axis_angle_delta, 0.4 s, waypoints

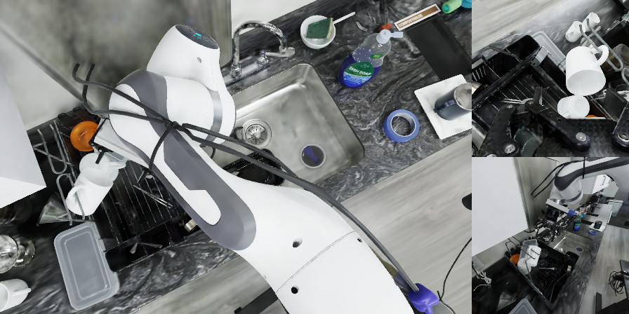R 726 152 338, -7 72 -69, 78 47 40, 88. Camera 491 14 975, 19 -12 -97, -56 -83 0

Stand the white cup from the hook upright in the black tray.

position: 2.6 1.6 0.6; rotation: 0.62 -0.13 -0.77 3.3; gripper: 8.8
